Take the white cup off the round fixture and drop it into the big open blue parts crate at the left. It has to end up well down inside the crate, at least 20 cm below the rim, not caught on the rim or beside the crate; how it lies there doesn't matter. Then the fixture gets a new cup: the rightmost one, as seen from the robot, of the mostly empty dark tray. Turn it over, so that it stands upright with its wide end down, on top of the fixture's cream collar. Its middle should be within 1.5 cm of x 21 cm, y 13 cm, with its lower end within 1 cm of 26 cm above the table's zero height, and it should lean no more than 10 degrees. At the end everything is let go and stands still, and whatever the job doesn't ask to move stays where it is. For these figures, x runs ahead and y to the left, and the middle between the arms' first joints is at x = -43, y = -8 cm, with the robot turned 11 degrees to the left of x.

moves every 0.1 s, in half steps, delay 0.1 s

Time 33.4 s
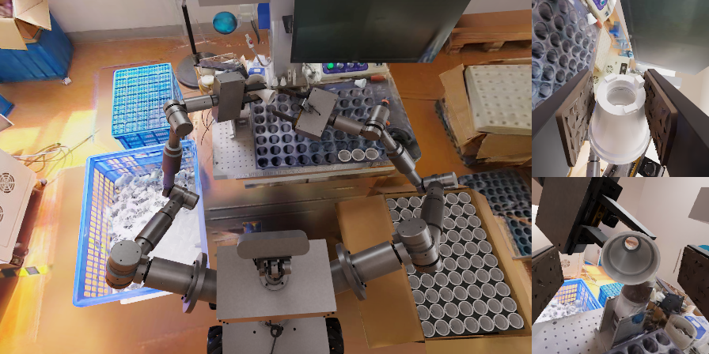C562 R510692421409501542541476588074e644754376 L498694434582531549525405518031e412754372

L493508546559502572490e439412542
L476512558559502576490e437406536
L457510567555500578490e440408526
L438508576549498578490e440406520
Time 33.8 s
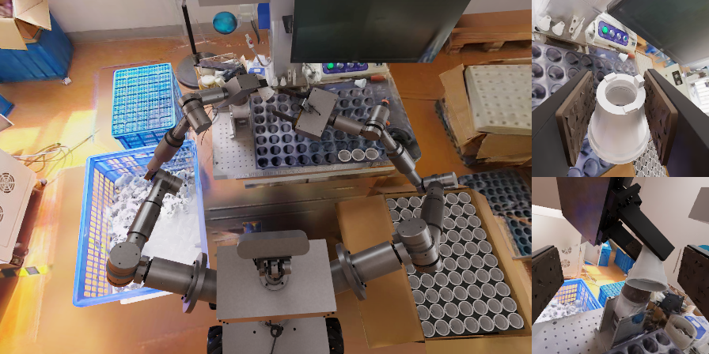C562 R510692421409501542541476588074e644754376 L496697444562546564571433480031e400737379

L424502577541496573490e443412512
L419498572533494565490e450424504
L423494561526494554490e460436501
L437494546517494541490e468452498
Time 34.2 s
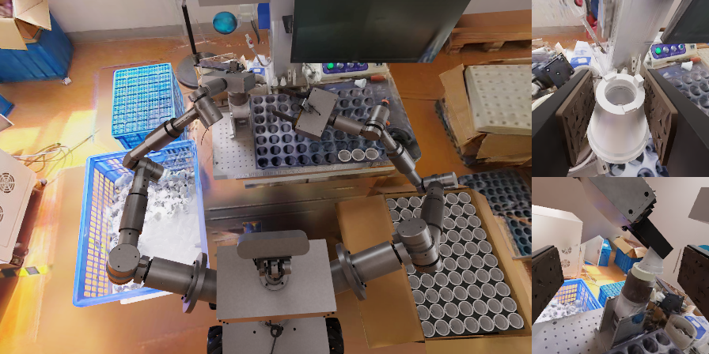C562 R510692421409501542541476588074e644754376 L481698459535551579594484469031e390720382

L460494527510496523490e482472499
L485496511503500508490e492490499
L494500504
hold
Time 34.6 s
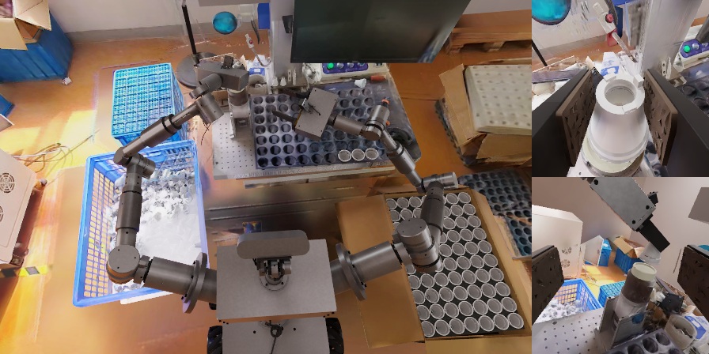C562 R510692421409501542541476588074e644754376 L475697464526550583596499471031e386715381

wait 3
L498504502
L498508502
L496516500
L494524500
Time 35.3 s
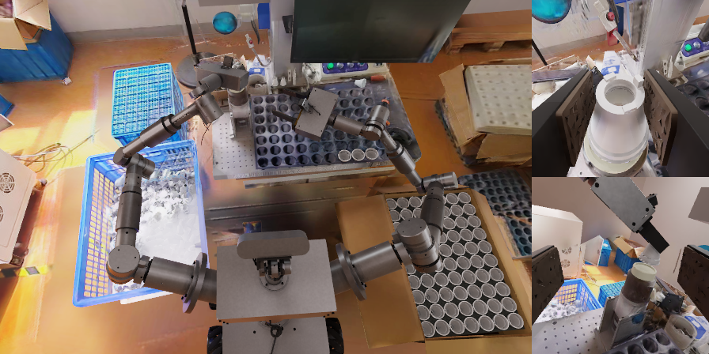C562 R510692421409501542541476588074e644754376 L474699465525551582596500471031e385715381

L496522500
L496520500
L498516502
L498514502
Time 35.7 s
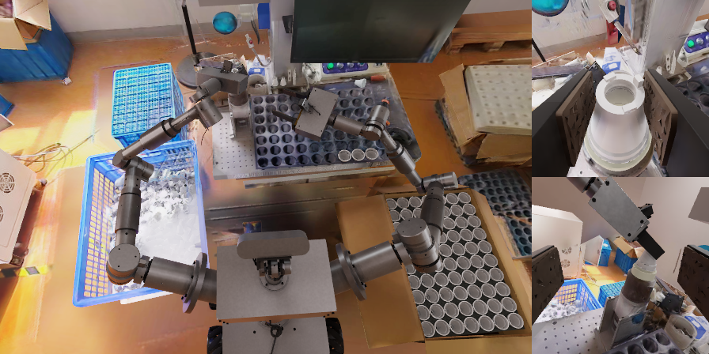C562 R510692421409501542541476588074e644754376 L473703465525551582596500471031e384718381

L500510500
L500508500
L500502500500498500523
L500502500500500500523
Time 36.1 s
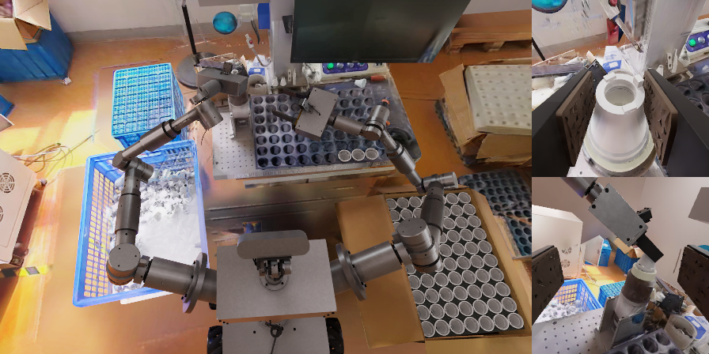C562 R510692421409501542541476588074e644754376 L473704465525551583596500471037e383719380

L500500500500500500509
hold
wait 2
L498496494
L497490490
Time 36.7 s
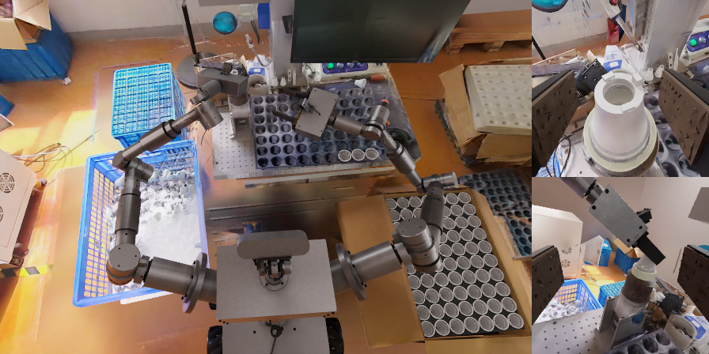C562 R510692421409501542541476588074e644754376 L473705465525551583596500471053e383719380

L495484488500500500505
L495482486500500500505
L495482484500500500505
L495482484
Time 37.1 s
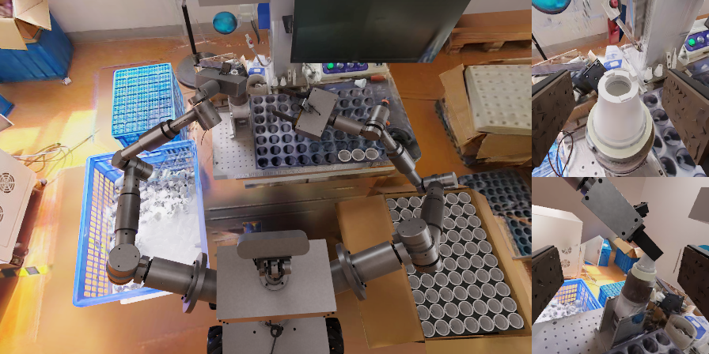C562 R510692421409501542541476588074e644754376 L472702462525551583596500471057e383718380

L495482486
L495482484
L495480484500500500506
L495480484500500500506
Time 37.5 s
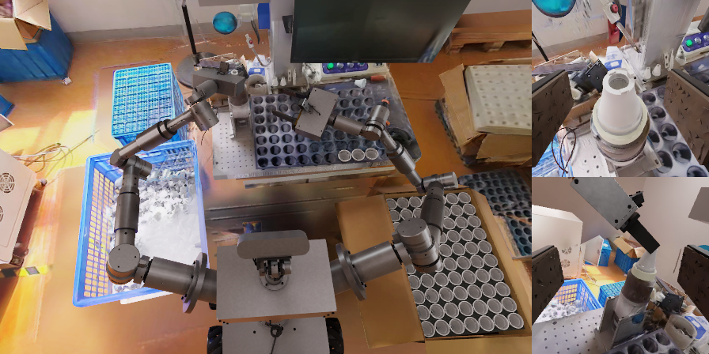C562 R510692421409501542541476588074e644754376 L471698459525551583596501471062e382716380

L495482486
L495482484
L495484486
L495486490
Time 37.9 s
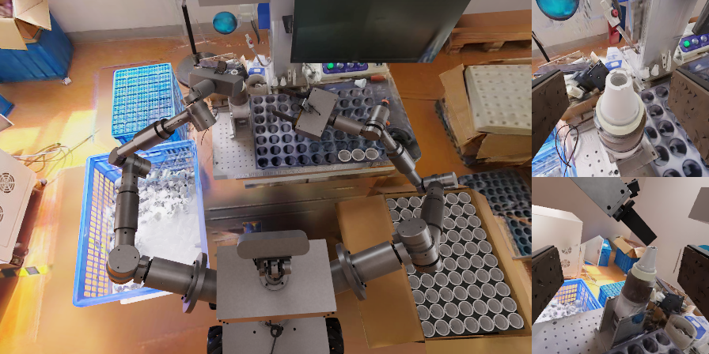C562 R510692421409501542541476588074e644754376 L470695456525551582596501471066e382714381

L498492494
hold
hold
hold
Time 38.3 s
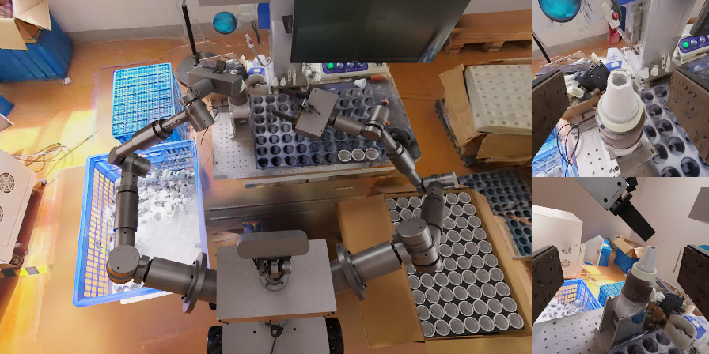C562 R510692421409501542541476588074e644754376 L469693454525551583596500471066e382713381

hold
hold
hold
hold
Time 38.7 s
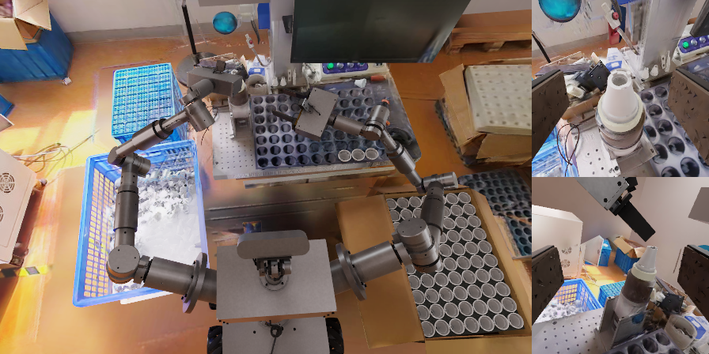C562 R510692421409501542541476588074e644754376 L469693454525551583596500471066e382713381

hold
hold
hold
hold
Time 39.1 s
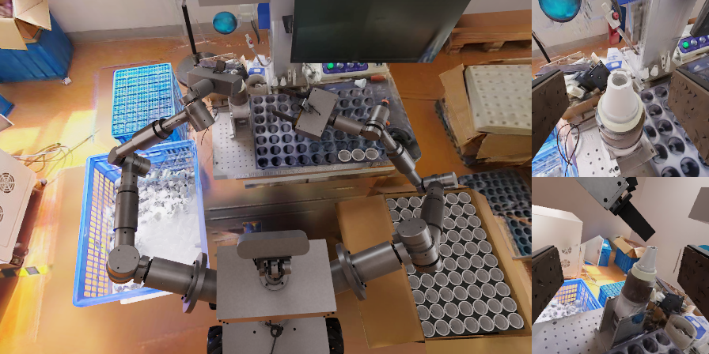C562 R510692421409501542541476588074e644754376 L469693454525551583596500471066e382713381

hold
hold
hold
hold
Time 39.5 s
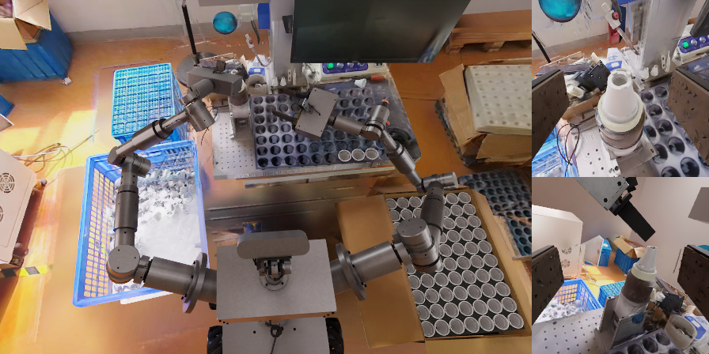C562 R510692421409501542541476588074e644754376 L469693454525551583596500471066e382713381

done
